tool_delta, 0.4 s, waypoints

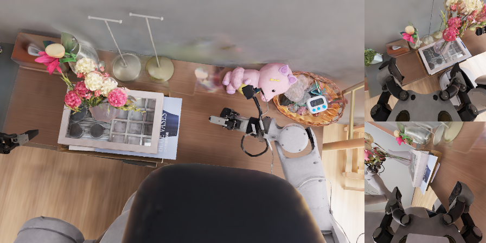R 102 884 177, -90 29 32, 38 88 28, 121. L -406 676 133, 41 56 72, 87 -2 -49, 121. Camera 1061, 0 98 18, 100 0 0

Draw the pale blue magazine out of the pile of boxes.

R443512524513486542500
